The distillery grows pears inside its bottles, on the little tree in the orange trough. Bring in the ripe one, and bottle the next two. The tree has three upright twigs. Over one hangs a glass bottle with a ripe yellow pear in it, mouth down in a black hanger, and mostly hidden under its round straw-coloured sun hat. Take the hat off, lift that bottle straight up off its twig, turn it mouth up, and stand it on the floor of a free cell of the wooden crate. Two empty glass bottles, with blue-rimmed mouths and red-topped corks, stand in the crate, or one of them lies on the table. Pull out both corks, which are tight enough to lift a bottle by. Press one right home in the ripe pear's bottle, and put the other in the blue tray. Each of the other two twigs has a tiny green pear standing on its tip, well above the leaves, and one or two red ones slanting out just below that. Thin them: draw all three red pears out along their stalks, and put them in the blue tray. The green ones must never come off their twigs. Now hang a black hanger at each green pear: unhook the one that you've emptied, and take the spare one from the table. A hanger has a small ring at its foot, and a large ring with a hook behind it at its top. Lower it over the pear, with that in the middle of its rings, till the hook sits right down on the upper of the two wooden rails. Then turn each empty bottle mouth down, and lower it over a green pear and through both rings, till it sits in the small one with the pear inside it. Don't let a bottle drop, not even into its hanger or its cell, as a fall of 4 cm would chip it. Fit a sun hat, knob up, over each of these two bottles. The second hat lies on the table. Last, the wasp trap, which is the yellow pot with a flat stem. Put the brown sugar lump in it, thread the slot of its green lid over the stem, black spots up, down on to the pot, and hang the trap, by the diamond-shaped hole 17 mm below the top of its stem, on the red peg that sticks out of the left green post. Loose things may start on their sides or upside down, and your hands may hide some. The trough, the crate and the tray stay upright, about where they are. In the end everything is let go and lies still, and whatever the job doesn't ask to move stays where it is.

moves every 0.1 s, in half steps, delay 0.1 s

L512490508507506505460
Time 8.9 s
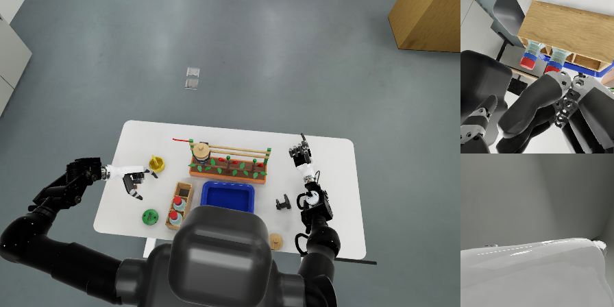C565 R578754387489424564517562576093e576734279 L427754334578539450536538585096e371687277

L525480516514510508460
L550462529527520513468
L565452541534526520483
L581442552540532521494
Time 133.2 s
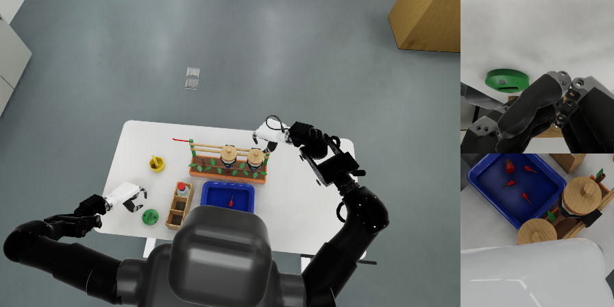C565 R531731365468592476437499578035e590682289 L414788329567571476534500594028e371692276

L496510454500518500500
L496504478500508500500
L497502492
hold
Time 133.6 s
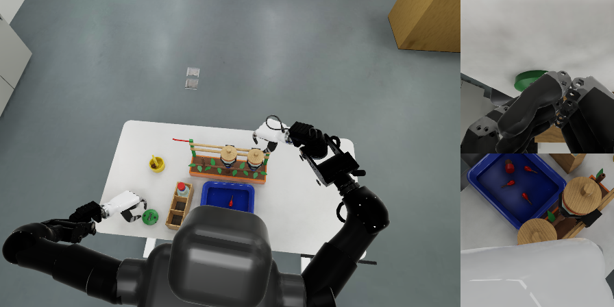C565 R531731365468592476437499578035e590682289 L413789321564570468545500590028e371692275

hold
hold
hold
L500500502500500500540
L500500502500500500540
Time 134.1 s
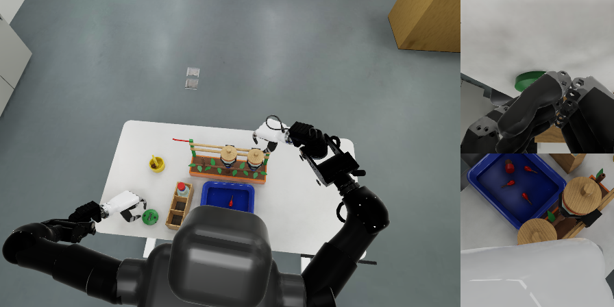C565 R531731365468592476437499578035e590682289 L413789321564570468544500590038e371692275

L500500500500500500530
L502500500500500500516
L511510496500500500508
L523522490
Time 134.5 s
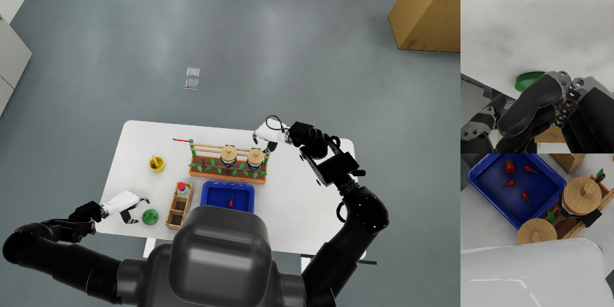C565 R531731365468592476437499578035e590682289 L413790321564571469544500590077e371693275

L532528484
L533526482
L526520487e501522492
L517514491e500518488
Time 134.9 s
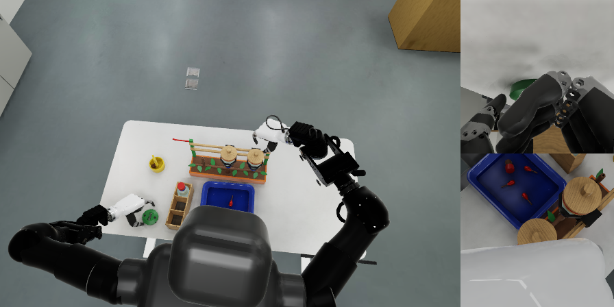C565 R531731365468592476437499578035e590682289 L418794319564571469544499590077e372696276

L503512485
L500506490
hold
hold
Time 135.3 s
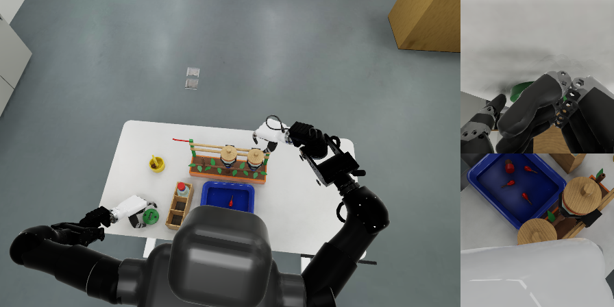C565 R531731365468592476437499578035e590682289 L420796318564570468544500590077e372698275

L500500500500500500460
L500500500500500500460
L500500500500500500460
L500500500500500500460
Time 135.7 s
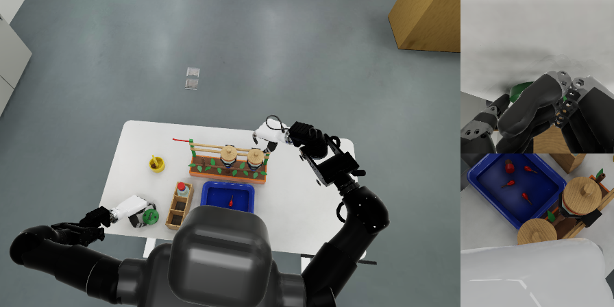C565 R531731365468592476437499578035e590682289 L420796318564570468544500590064e372698275

L502500500500500500460
L500480500
L500460500
L501440536502490502490
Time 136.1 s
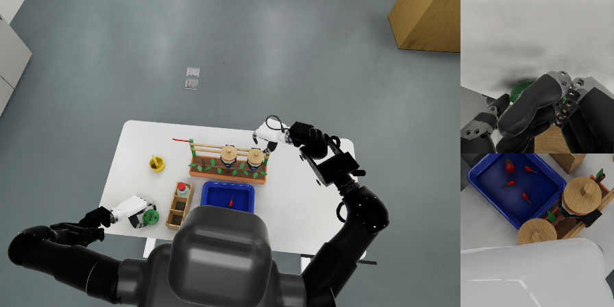C565 R531731365468592476437499578035e590682289 L420794317564570468544501590064e371696274

L502428567502482502490
L507426594504478499490
L505434607502474500490
L509440614502472500490
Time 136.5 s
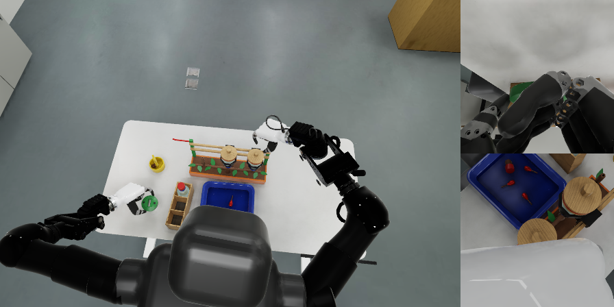C565 R531731365468592476437499578035e590682289 L421781331568570477531501595064e371689274

L509444616504472501490
L510454618504472499490
L508460623504470499490
L507472617502470500490
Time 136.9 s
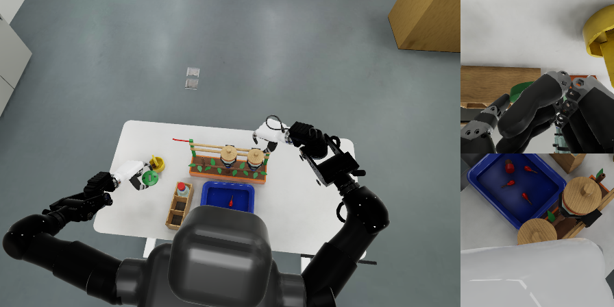C565 R531731365468592476437499578035e590682289 L421771355571571493509501600064e373690280

L509480612502472498490
L507492584502480500490
L509496559502486500490
L507500529502492498490
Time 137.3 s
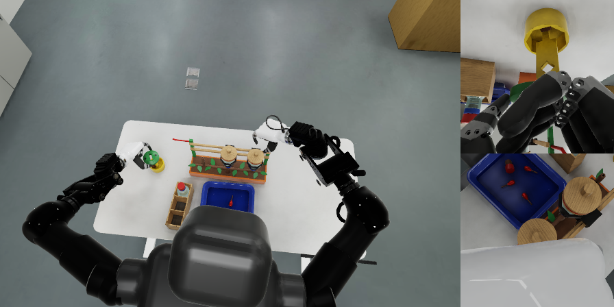C565 R531731365468592476437499578035e590682289 L421769374570571507490500600064e378695289

L506498511
hold
hold
hold
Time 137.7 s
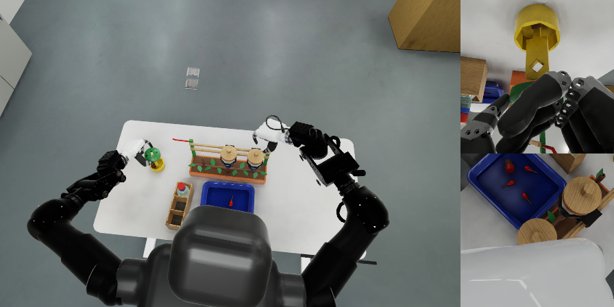C565 R531731365468592476437499578035e590682289 L422768376571570509488499599064e379696290

L498508500500500502490
L498518498
L498522498498500502490
L500520498
L502518500
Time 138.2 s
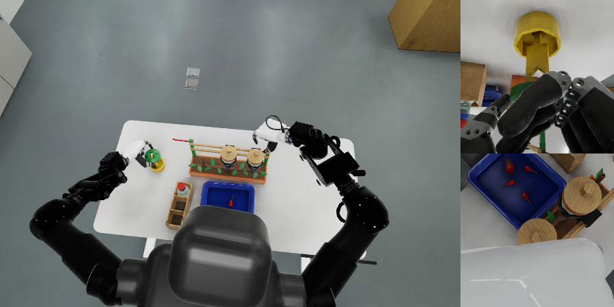C565 R531731365468592476437499578036e590682289 L421772376570571509488500599064e380698291

L500520500
L500524500
L500530498
L500536498
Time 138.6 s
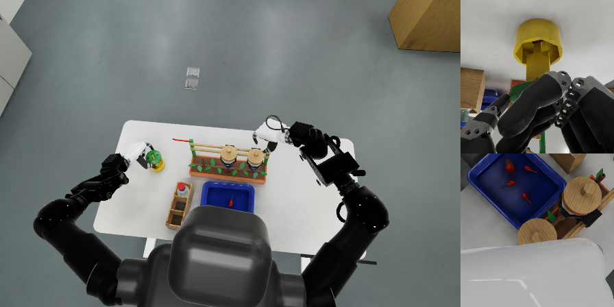C565 R531731365468592476437499578036e590682289 L421776376570571509488499599064e381700292

L500540498
L502542498
L502542498
L502534500
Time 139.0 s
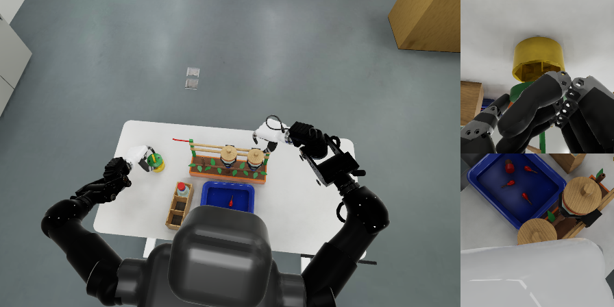C565 R531731365468592476437499578036e590682289 L421783376570571509488499599064e383704293

L502526500
L502514500
L502506498
hold
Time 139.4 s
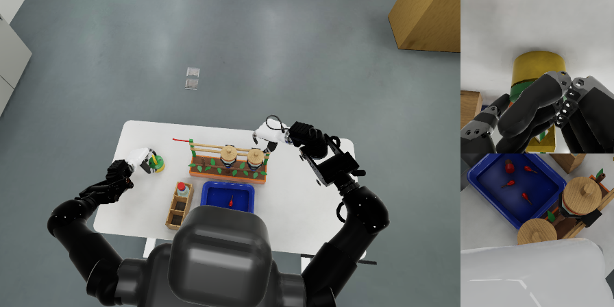C565 R531731365468592476437499578036e590682289 L421787376570571509488500599064e385707293

hold
hold
L500500500500500500522
L500500500500500500522
L498500500500500500518
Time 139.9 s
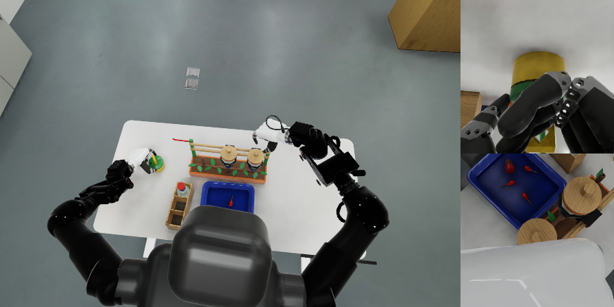C565 R531731365468592476437499578036e590682289 L421787376570571509488500599069e385707293

hold
L486494499
L469486498
L452478495501496496500
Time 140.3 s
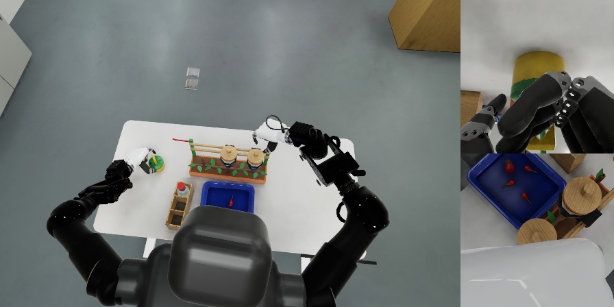C565 R531731365468592476437499578036e590682289 L420787376570571508488500599077e384707293

L448472493502494489500
L464480490507484470500
L482486491510474455500
L489502482508474456500
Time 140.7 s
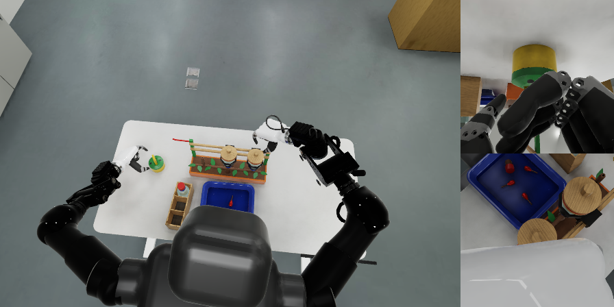C565 R531731365468592476437499578036e590682289 L414780376580557518480497598077e380705288

L493502483507476458500
L497506486505482471500
L498508488503490481500
L501504494502496489500
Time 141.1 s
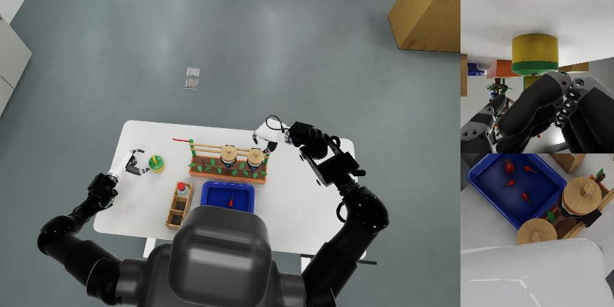C565 R531731365468592476437499578036e590682289 L413779374588533533465499594077e379711283

L499504496
hold
hold
hold
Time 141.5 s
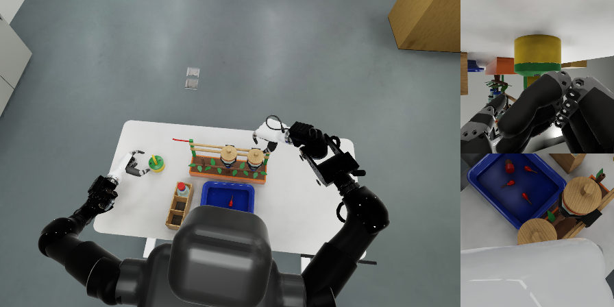C565 R531731365468592476437499578036e590682289 L413780373589531534464500593077e379712282

L512504508500496500467
L523508512500494500467
L537510514500498498487
L541510515
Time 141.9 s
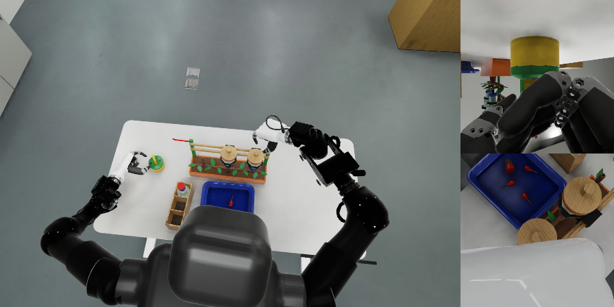C565 R531731365468592476437499578036e590682289 L416781375588531537461500592046e381714283

L535508514
L529506513
L516504507
L507500505
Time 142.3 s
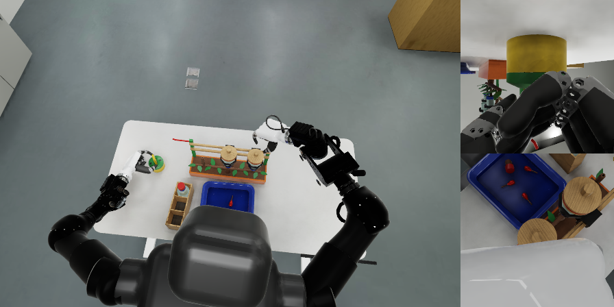C565 R531731365468592476437499578036e590682289 L421783377588530537462500592046e383716285

hold
hold
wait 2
L500500500500498500460
L500500500500498500460
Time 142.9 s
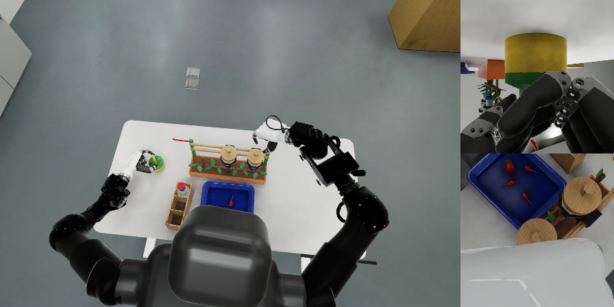C565 R531731365468592476437499578036e590682289 L421783377588531537461500592038e384716285

L502500500500500500475
L502500500500500500475
L500500500500500500475
L500482500
L500466500
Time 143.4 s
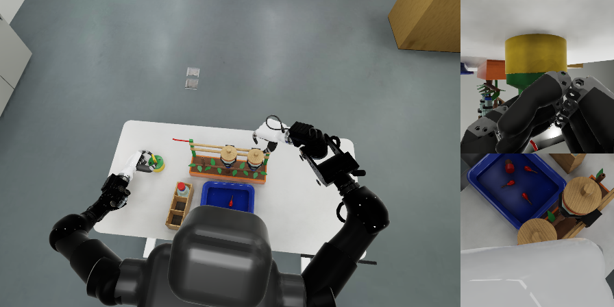C565 R531731365468592476437499578036e590682289 L422783377588531537461500592029e383715285

L514442512500514500490
L529428523502526500490
L548416538504540499490
L557416544504548501490
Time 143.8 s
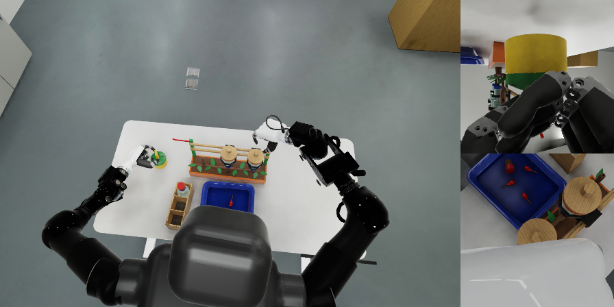C565 R531731365468592476437499578036e590682289 L429771379593531519479502598029e383709289

L558418548504546499490
L557426544504542499490
L543446535504528499490
L533458526504518497490
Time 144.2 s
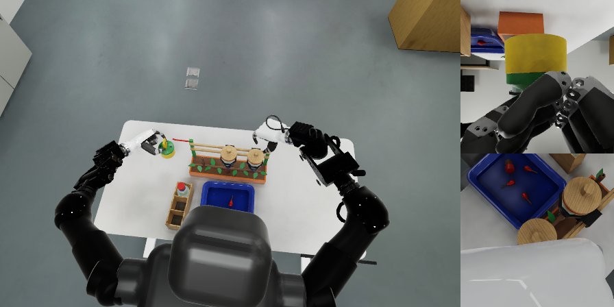C565 R531731365468592476437499578036e590682289 L438758386595531492508501600029e390706299

L517480513502510500490
L506490509
L500496502
hold
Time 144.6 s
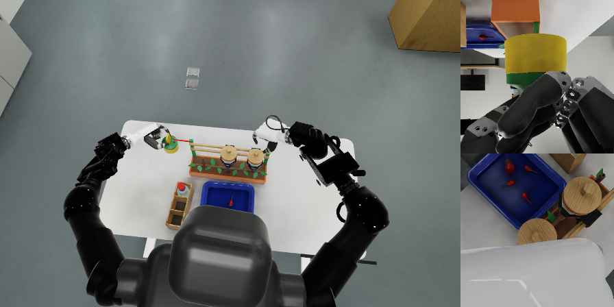C565 R531731365468592476437499578036e590682289 L440756387594531488513500599029e394705303

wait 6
L506500499500496500490
L512500498500494500490
L511502494502496500490
L509504494502494500490
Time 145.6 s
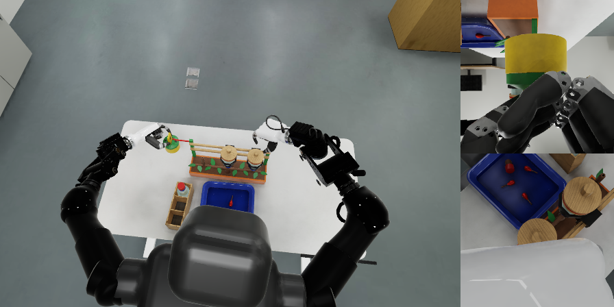C565 R531731365468592476437499578036e590682289 L442755387595531490511499599029e392704302

L513504495
L515506495
L516506497
L518506497
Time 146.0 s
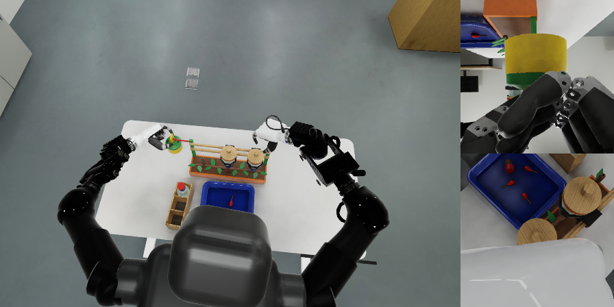C565 R531731365468592476437499578036e590682289 L445755387595531493508499600029e391705300

L520506496
L520508496
L522506496
L526504495
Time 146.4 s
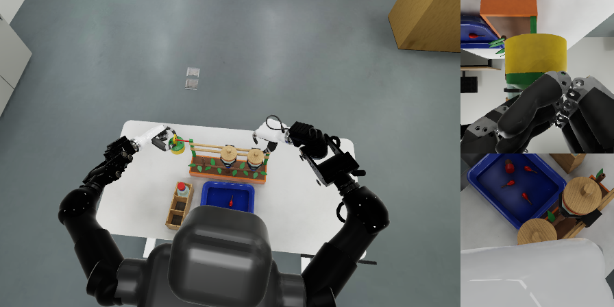C565 R531731365468592476437499578036e590682289 L448756386595531493508499600029e391705301

L518508497
L512512498
L504512499
L500508500
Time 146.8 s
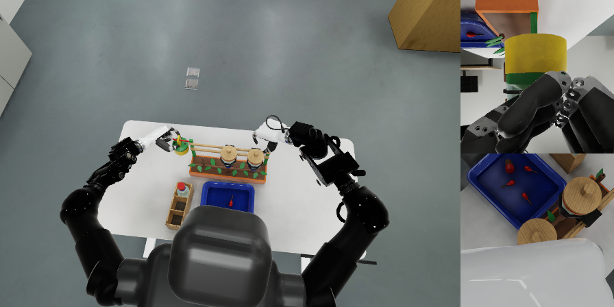C565 R531731365468592476437499578036e590682289 L451758386595530492508499600029e392706301

L500504498
hold
L500504498
L498504500
